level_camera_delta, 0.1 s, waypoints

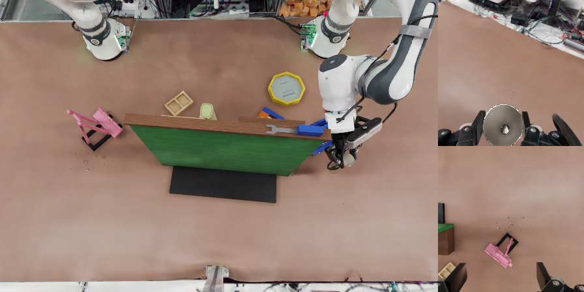R -578 535 276, 2 100 2, -100 2 3, 85. L 412 839 244, 36 75 -55, -84 0 -54, 47. Camera 1042, -1 94 34, 100 2 0

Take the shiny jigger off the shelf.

L520530464501502501460
